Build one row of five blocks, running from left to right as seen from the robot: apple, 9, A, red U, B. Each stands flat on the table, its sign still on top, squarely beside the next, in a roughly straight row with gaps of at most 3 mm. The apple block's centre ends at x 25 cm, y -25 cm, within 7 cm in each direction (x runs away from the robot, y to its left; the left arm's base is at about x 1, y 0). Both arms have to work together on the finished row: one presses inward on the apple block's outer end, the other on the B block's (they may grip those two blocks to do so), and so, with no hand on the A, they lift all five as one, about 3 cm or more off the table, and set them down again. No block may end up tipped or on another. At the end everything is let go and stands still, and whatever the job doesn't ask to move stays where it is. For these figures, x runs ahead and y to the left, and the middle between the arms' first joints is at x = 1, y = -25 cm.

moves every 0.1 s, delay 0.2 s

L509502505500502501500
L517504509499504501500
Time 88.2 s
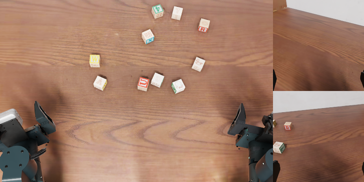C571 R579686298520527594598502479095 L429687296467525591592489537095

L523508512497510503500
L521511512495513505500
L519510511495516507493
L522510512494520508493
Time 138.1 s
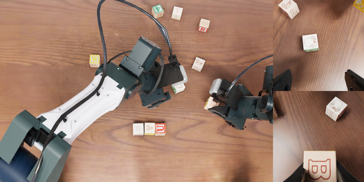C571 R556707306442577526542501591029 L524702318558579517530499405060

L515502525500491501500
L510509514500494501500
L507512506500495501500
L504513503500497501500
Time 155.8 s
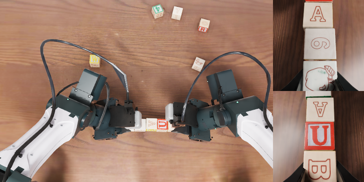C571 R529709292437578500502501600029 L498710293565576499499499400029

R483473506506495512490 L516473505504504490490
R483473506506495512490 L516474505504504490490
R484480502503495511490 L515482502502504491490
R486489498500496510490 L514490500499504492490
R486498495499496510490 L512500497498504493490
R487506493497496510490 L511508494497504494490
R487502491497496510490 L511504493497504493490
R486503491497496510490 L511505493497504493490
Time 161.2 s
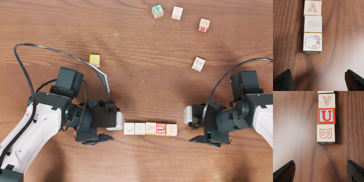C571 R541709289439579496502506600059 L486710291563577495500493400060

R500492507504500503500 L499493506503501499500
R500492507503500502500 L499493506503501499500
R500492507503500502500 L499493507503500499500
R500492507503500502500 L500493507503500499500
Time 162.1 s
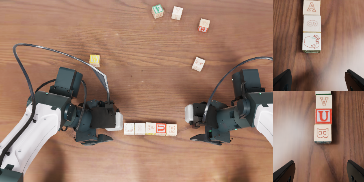C571 R541708290439579497502504600059 L486710290563577494499493400060

R500497502 L499493507503500499500
R500497502 L499493507503500499500
R500497502 L500493507503500499500
R500498501 L500493506503501499500
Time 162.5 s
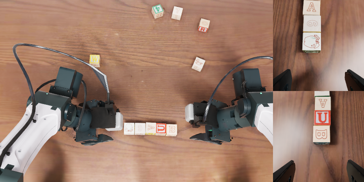C571 R541708291438578498502504600059 L486710290563577494499493400060

R500498501 L500494505
R500498501 L500495504
R500498501 L500495504
R500498501 L500496504
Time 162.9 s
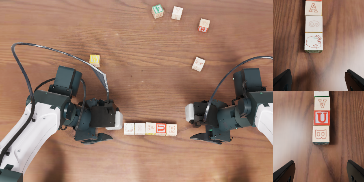C571 R541708291438578498502504600059 L486709291564577495499494400060

R500498501 L500496504
R499498501 L501496503
L501496503
L500496503
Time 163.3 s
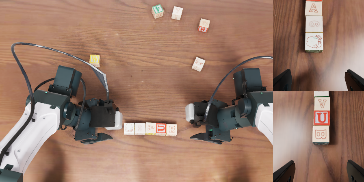C571 R541708291438578498502504600059 L486709291564577495499495400060

L500496503
L501496503
L501496503
L500496503
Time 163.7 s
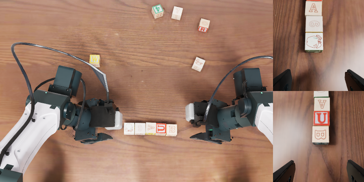C571 R541707291438578498502504600059 L486709291564577495499495400060

L500496503
L501496503
L501496503
L500496503
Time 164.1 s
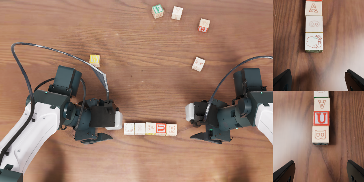C571 R541707291437578498502504600059 L486709291564577495499495400060

L500496503
L501496503
L500496503
done
